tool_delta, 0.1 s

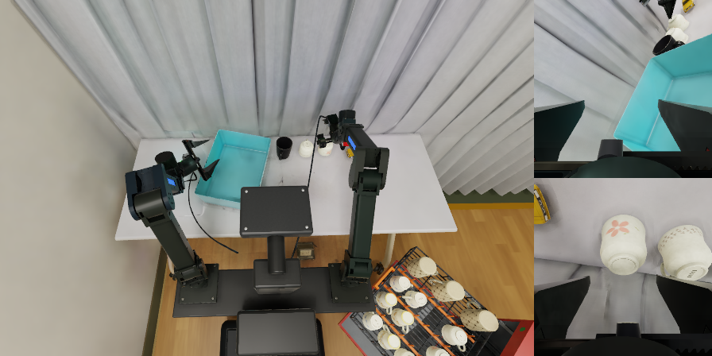R 285 904 670, -12 87 48, -97 0 -25, 77. L -210 788 533, 71 16 69, 34 78 -53, 84. Camera 993, 0 88 47, 100 0 0

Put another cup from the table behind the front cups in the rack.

R505499521500499500501 L500500500500500500501
